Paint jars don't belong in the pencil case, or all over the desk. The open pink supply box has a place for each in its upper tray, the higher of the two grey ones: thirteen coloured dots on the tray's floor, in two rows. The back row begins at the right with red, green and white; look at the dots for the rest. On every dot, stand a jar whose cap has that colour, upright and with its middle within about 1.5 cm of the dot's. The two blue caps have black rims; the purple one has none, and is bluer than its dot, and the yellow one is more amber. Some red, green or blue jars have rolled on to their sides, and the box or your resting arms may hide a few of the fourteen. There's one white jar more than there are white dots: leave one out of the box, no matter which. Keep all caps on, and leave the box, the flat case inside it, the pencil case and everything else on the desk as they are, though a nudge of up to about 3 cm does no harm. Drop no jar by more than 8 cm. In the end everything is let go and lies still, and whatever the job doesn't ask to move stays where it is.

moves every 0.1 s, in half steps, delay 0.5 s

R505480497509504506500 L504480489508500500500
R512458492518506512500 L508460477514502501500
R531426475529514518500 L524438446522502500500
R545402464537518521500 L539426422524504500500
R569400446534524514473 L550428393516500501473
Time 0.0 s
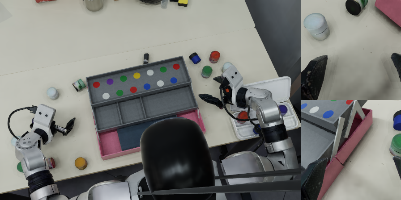C568 R548725351428551547563520575083e587701285 L431734333530557577593500463083e442702255

R583404436527528507473 L554430384509496504473
R596440424506534491483 L555448380493492505484
R599472419488536479500 L553462382482490507500
R582526430470538466500 L544480406477492506500
R568564443463538460500 L534494427477494504500
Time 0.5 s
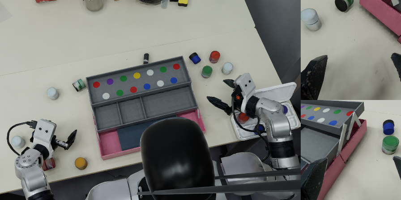C568 R555717345430538560569518570078e588701273 L435729319531552579593501463078e447700242

R541570467471530462500 L519498463487498502500
R528562479478524465500 L510502481494498499500
R512536490487512481500 L503500494
R506520491492506490500 L501502494
R503510493 L501502494
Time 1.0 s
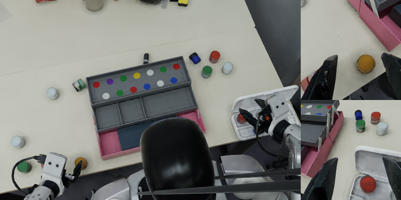C568 R574712328453549573587511548057e587694253 L446722294524561575595501469057e461690220

R501506494 L501504494
R503504496 L501502494
R503504494 L501502496
R503504496
hold
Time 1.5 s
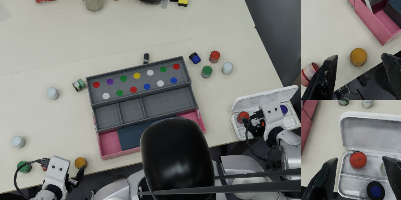C568 R578720325472564572593501536057e586692250 L447722291523564573595501469057e463687218

hold
hold
R501500516
R500502535
R501504551
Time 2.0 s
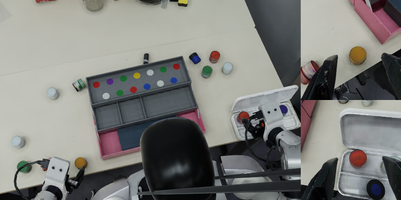C568 R578720324473565571593500536057e586692250 L448722290523564573595500470057e464687218

R500508555
R497512550
R494514542
R491516535
R492514533
R493512525
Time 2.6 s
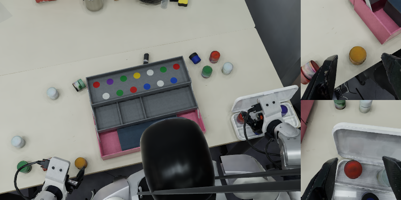C568 R578720331473564572593498537057e588694257 L448722290523564573595500470057e464687218

R496510520
R498504512
R500500508
R505494485
R507490463
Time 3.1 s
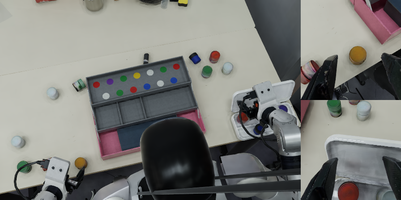C568 R576722340473565571593500536056e590697266 L447722290523564573595500470057e464687218

R508484434
R506478422508498501500
R504480434510498502500
R502480458510496500500
R499486486508496500500e491482472
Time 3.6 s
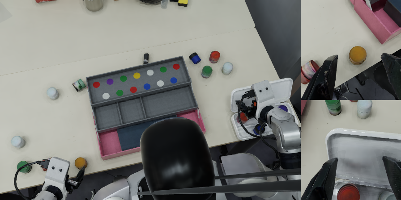C568 R577724339473567569594501535056e590696266 L448722290523564573595500470057e464687218

R501490496504498499500e500486488
R497494504
R497496504
R498496502
R498496502
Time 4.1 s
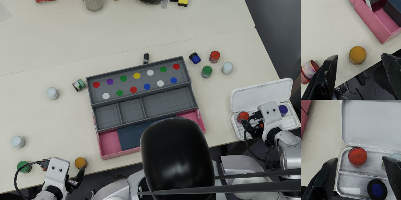C568 R578723324473566570594501535056e586692250 L448722290523564573595500470057e464687218

hold
hold
hold
hold
hold
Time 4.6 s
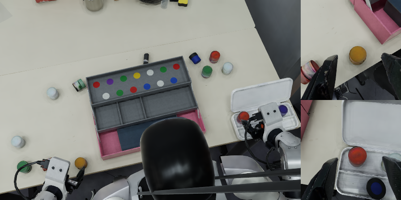C568 R578722324473565571593500536056e586691249 L448722290523564573595500470057e464687218

R496522509
R490542519
R489562524500500498490
R490568522498500498490
R491556515498500500494
R492540509
R495522503
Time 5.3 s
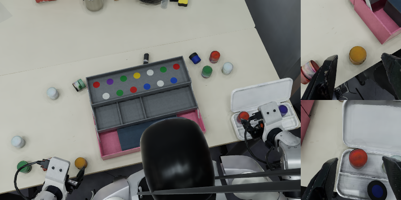C568 R578723325472564571593501536056e586692250 L448722290523564573595500470057e464687218

R498512502
R498506498
hold
hold
hold
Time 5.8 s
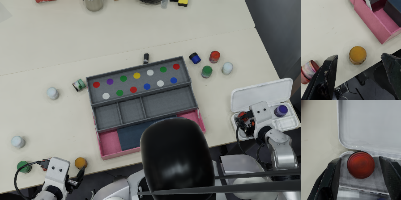C568 R576734330472564571593501536047e585697254 L448722290523564573595500470057e464687218

hold
hold
hold
hold
hold
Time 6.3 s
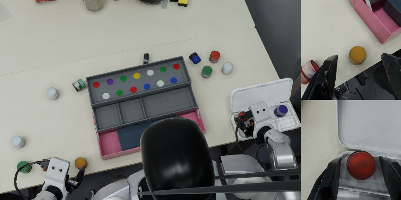C568 R576734330472564571593500536047e585697254 L448722290523564573595500470057e464687218

R500498502500500500475
R500498502500500500475
R500500500500500500484
R500500500500500500490
R500500502500500500490
R500500500500500500490
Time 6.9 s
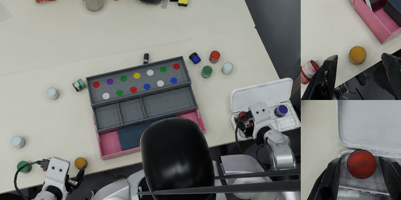C568 R576735329472565571593500536043e585697254 L448722290523564573595500470057e464687218

R500486502
R502472502502500502490
R497448504504498503490
R493432503503496505490
R460416509506486513490
R430406513506478521490
R393412519507470530490
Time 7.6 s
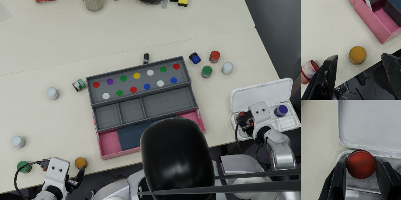C568 R576734330472565571593500536032e585697254 L448722290523564573595500470057e464687218

R372426519506466534490
R356448520502464531490
R350462519501464525490e499520604
R346480516497464516490e491512614
R346488516496468509490
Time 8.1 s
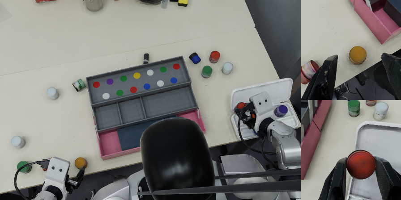C568 R568718332461559571589506545032e588696259 L448722290523564573595500470057e464687218

R350496519495472503490
R355506516491476494490
R359516516488480486490
R359518516488482477490
R364526517490486466490
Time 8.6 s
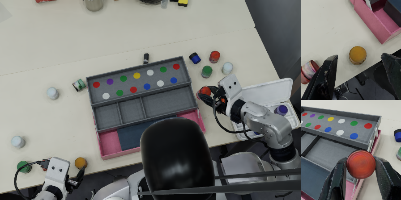C568 R538706340434544561573516567032e587701282 L448722290523564573595500470057e464687218

R368530520492492458490
R401532516493498460490
R432530514496504465490
R471520511500504478490
R485506505500502490490
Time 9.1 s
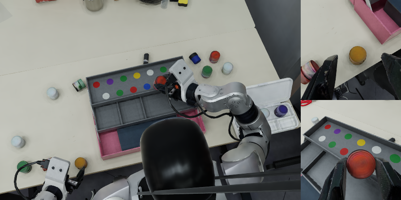C568 R506703346428548550562512578032e571699310 L448722290523564573595500470057e464687218

R497496506
R493488503
R492486500
R492486500
R494490501
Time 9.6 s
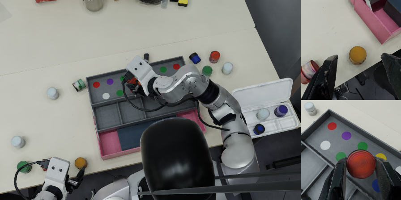C568 R489707348440565547562500579032e552692322 L448722290523564573595500470057e464687218

R496494499
hold
hold
hold
hold
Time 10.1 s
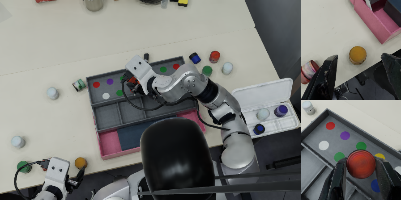C568 R488707349441566547562499578032e551691322 L448722290523564573595500470057e464687218

R500516502 L504528511
R500532502 L508558524
R501544504 L509574530498500500491
R501542504 L509576526498500500491
R502532502 L509556518498500502494
R500522502 L508538512
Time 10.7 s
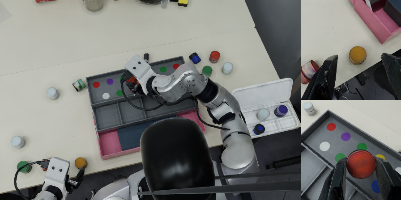C568 R488707349441565547562500579032e551691322 L448723290523564573595499470057e464688218

R500510502504500501514 L505518507
R502504502502500500509 L501508504
R502502500502500500506
R502504500
R504502501 L501498504
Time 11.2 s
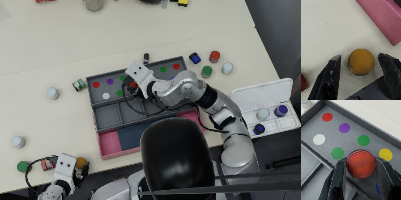C568 R488715349441566547562500579032e552695320 L449735295523564573596499471048e462694222

R504502503 L501498504
hold
hold
hold
hold
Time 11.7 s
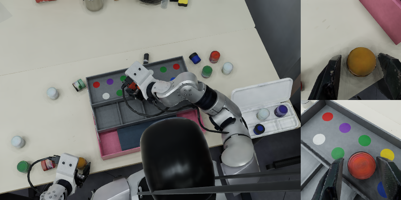C568 R488715349441565547562500579041e553695319 L449737296523565573596499471048e462695222

hold
hold
R500486500502498502500 L500500500500500500475
R498472500503498505500 L500500500500500500475
R504450499504496509500 L500500500500500500485
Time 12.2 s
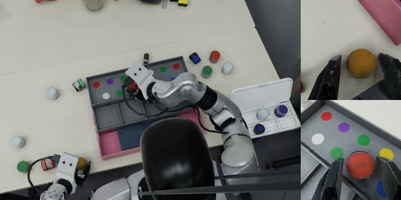C568 R488716349441565547562499578041e553696319 L450737296523564573596499470048e462695222

R507434495504492513500 L500500500500500500489
R549438489501492518515 L502476502501500496489
R583448481498494522515 L503454505503502494489
R619466473497500526509 L514414521514502482490
R628472467501504529500 L526390537523504474490
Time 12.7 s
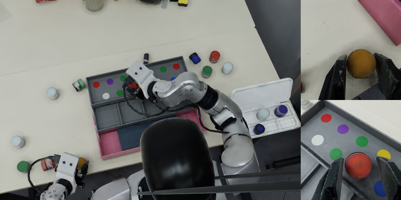C568 R489713349440564548562499579041e554695319 L450737296523564573596499470034e462695222

R638478471505510525500 L545378565533506464490
R639476477510516520500e607504372 L558380582538508458490
R643480486512524512500e586492366 L569398598536506458490
R645484488511528506500 L576416604529504463490e451542587
R646488491508532501500 L578442604517502473490e451534601
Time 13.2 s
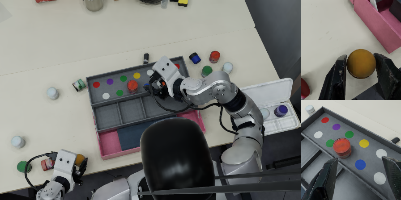C568 R506706347432557547561508579055e569695313 L451728298526560575595496469034e460695223

R654496492505534495500 L579462598508502479490
R658502491501536492500 L574480593498498487490
R661510489498538489500 L568492592491494494490
R663516488496538489500 L567506590482492501490
R665522486494538487500 L567516588477492506490
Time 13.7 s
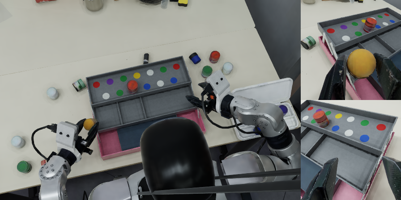C568 R537708339435551557571515569055e590697285 L463704320540529587592484463034e452703238

R666528484494536487500 L565530587467490512490
R666534482493536484500 L565540587460488519490
R661542479493534484500 L558554580452484528490
R655546476493534482500 L552566571447482535490
R622546478495526485500 L534564549453484534490
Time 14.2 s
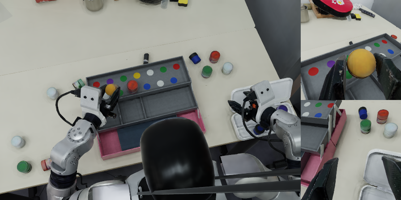C568 R569711335454556569587512548055e592692264 L477697342537525590593483467034e446706266

R594544477494520487500 L519556530462486528490
R554530482493512493500 L506532513481492517490
R529516487495508495500 L507508505493498507490
R514506490 L506492503
R510502492 L509486504
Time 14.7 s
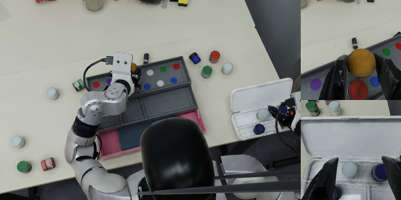C568 R600718332477561576596504526055e592689258 L490704360520554582598493481034e454699294

R510502492 L509484504
R510502492 L509484506
R507502493 L507488503
R507500495 L504494503
R505500497 L504496501
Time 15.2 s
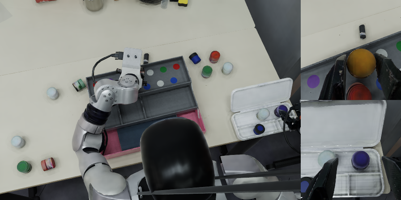C568 R608722330484563576598501520055e591689258 L490711362509566575599501487034e459695300

L502496500
hold
hold
hold
hold
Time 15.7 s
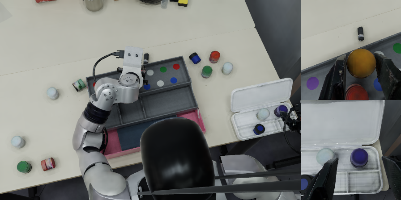C568 R608722329485564575598500519055e591689257 L491710363510565575599501487034e459695301

R500524512 L497516504
R498548524 L497534507
R494566529500498502492 L494548509
R493572525498498502492 L495548505
R495558517498498500494 L497536504
R494542511 L498524502
R493522503 L500510502502498500514
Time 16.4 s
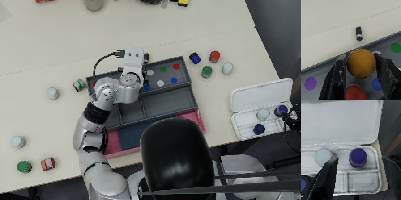C568 R609724330486564576598500519055e591690258 L491711363511565575599499486034e459695300

R493510503 L500506502502500500509
R493504503 L500504500502500502505
R493502503 L498504500
R493502503 L496504499
R493502503 L498504500
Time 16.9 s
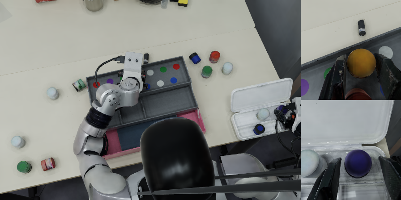C568 R609735335486564575598500519048e591695263 L491719364511566575599499486035e459699298

R495502503
R496500501
hold
hold
hold
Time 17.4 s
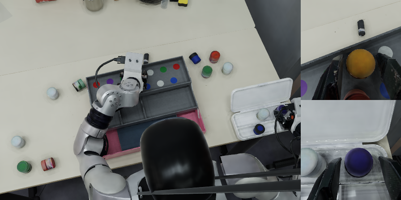C568 R608735335485564575598500519048e590695263 L491719364511565575599500486042e459699298

R500500502500500502474 L500486500
R500500500500500502474 L502472500504502499500
R500500500498500500484 L500450498507504495500
R502500498498500500488 L501434494509506494500
R502488500500500500488 L467442471510508492514
R502476500502500500488 L441458446510508492514
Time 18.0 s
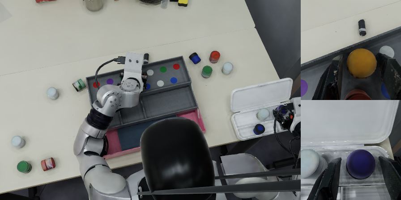C568 R608735335485564575598500520043e590695264 L491719364510565575599501487042e459699298

R498450502 L408476418512506490509
R491428506 L404480403517506487500
R463406511507492505490 L391484396514500490500
R438392515510488510490 L391482400509496494500
R403392518513480517490 L384484403500488498500
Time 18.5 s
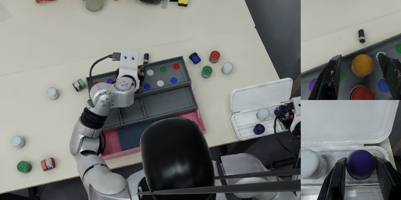C568 R608735335485565575598500519034e591695264 L486710361512560579599499485051e456697295

R379400518514474521490 L378490402492482499500e473460373
R361422517514470525490 L374496401484474499500e481446385
R352434517514466525490 L374498401478470498500
R346450516512466523490 L373500405476462496500
R344462516512464523490 L369510398469456494500
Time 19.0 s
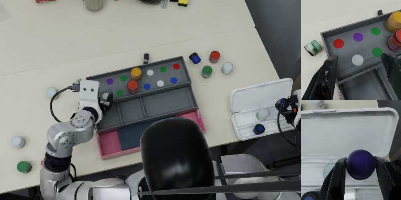C568 R602719336480562576597503524034e593690262 L463710339515557581599493486056e441699269

R339476513508464520490 L365520393465450493500e499442449
R341486511505466519490 L368526392461448493500e498434457
R340494509501466516490e471540588 L372530399462448497500
R340498509499468514490e462538597 L378530410466448498500
R338506508494470509490 L403536421467458500500
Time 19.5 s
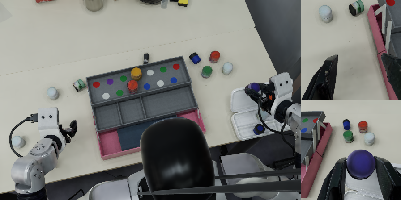C568 R573704341454548575588514546034e593692268 L438713317501570571599491508056e438691247

R338512506491472502490 L427538431471468501500e496456499
R338518506488476498490 L461524458484484501500e499460496
R342522507487480492490 L479508484494492501500
R342526507485484483490 L495496503
R344530509486488475490 L498496500
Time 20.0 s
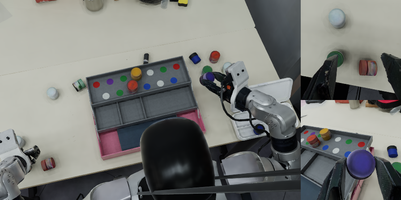C568 R539699347432536564573519566034e587700287 L412720296482587546589495544056e438681241

R346536510488494467490 L496498497
R349538512489502461490 L496498497e500478498
R365540513494512458490 L496498497e500478498
R385540519498520457490 L500496502
R422532516503522464490 L499496506
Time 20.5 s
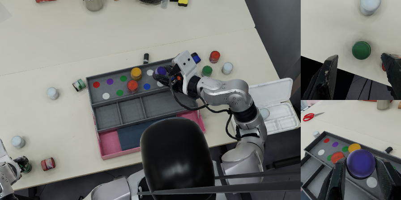C568 R505699351425540553563520575034e568701309 L405724289478591535585501553056e438676241

R446522514505520472490
R474510507507512485490 L499504494
R485496505507504493490 L501502496
R492488500506500499490
R488486498506498499490
